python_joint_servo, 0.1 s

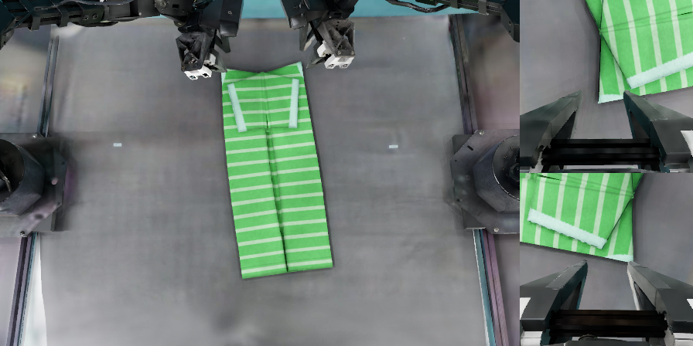R joints -43 18 13 29 54 -74, 240 -98 80, -17 37 -91, 96 28 -7, 37. L joints 40 18 19 -34 24 71, 247 67 58, -6 -48 -88, -99 12 1, 38. Camera -239 -3 902, 28 0 -96, -1 -100 0
right.servo_j([-0.755, 0.308, 0.223, 0.498, 0.940, -1.297])
right.gripper.move(0.037)
left.servo_j([0.690, 0.306, 0.330, -0.588, 0.427, 1.230])
left.gripper.move(0.038)

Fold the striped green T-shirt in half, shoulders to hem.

right.servo_j([-0.784, 0.403, 0.182, 0.603, 0.864, -1.485])
right.gripper.move(0.038)
left.servo_j([0.680, 0.321, 0.317, -0.590, 0.428, 1.238])
